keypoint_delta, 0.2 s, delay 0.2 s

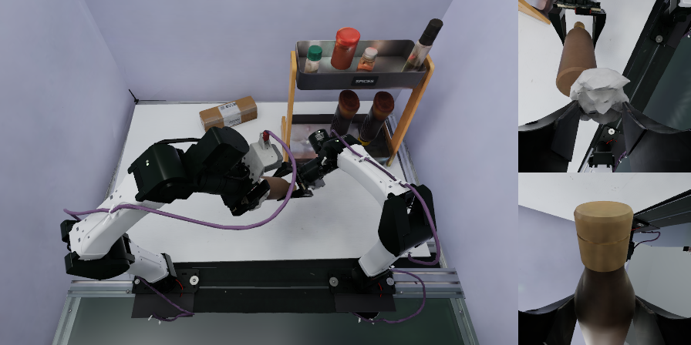R 54 743 383, -77 60 -23, 41 18 -89, 59. L -14 585 290, 64 70 30, 43 0 -90, 49. Camera 949, 0 86 51, 100 0 0

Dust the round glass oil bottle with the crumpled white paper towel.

R505502488518505441486479511 L498502499478506532515507455
